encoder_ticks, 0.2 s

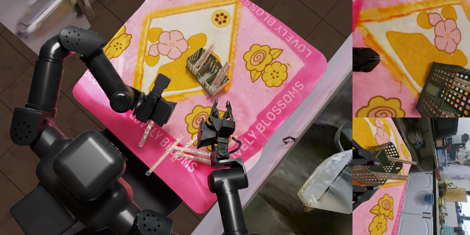R joints -46 -68 72 -121 -76 3 -16, 513 -132 196, 78 56 -28, 56 -82 -8, 36. L joints -98 31 -125 -134 152 -34 74, 376 67 97, 40 10 -91, 23 -97 0, 0. Camera 196 -193 1473, 12 12 -99, 68 -74 0
1520,1271,2864,672,1185,2079,1862,36,932,2403,631,529,3775,1666,2886,0

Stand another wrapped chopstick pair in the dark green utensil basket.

1521,1237,2864,601,1130,2121,1737,36,935,2406,635,540,3804,1676,2874,0
